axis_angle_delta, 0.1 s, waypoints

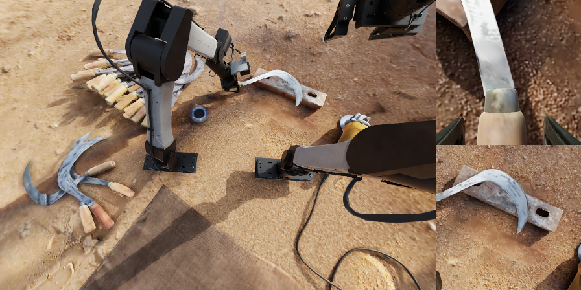R 277 -268 356, 46 -1 -89, 1 -100 1, 98. L 392 -28 39, 9 -56 -82, -98 -18 2, 60. Camera -82 6 601, 28 6 -96, 7 -100 -4

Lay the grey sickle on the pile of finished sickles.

left position: 0.1 0.3 -0.4; rotation: 0.55 -0.15 0.82 1.3
